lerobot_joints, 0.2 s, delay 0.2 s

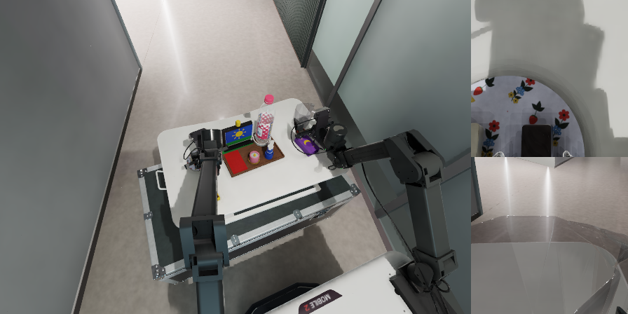R joints 0 138 77 59 0 0, 629 -302 67, 100 1 -8, 1 -100 0, 87. L joints -18 145 126 -31 -17 -19, 621 157 32, 64 9 -76, 13 -99 0, 30. Camera 142 209 709, 52 -20 -83, -37 -93 0
{"right_j1.pos": -0.5, "right_j2.pos": 138.4, "right_j3.pos": 76.6, "right_j4.pos": 59.3, "right_j5.pos": -0.2, "right_j6.pos": 0.0, "right_grip.pos": 99, "left_j1.pos": -17.9, "left_j2.pos": 145.0, "left_j3.pos": 125.6, "left_j4.pos": -31.0, "left_j5.pos": -16.8, "left_j6.pos": -19.0, "left_grip.pos": 34}

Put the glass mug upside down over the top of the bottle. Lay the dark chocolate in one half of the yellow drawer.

{"right_j1.pos": -0.3, "right_j2.pos": 140.6, "right_j3.pos": 81.0, "right_j4.pos": 56.6, "right_j5.pos": 0.4, "right_j6.pos": -0.1, "right_grip.pos": 100, "left_j1.pos": -17.7, "left_j2.pos": 147.9, "left_j3.pos": 128.7, "left_j4.pos": -31.6, "left_j5.pos": -16.3, "left_j6.pos": -18.6, "left_grip.pos": 34}
